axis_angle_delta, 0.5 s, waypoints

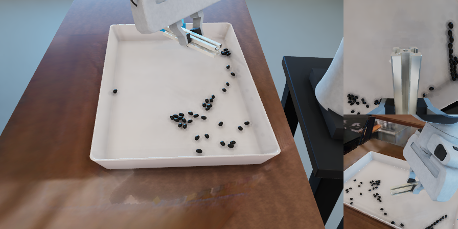R 294 -76 80, -31 25 -92, -63 -78 0, 20. Camera 291 523 398, 5 -76 -65, -100 -7 1

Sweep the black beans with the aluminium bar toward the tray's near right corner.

position: 2.4 8.7 -2.6; rotation: -0.09 -0.02 -1.00 14.9; gripper: 0.0
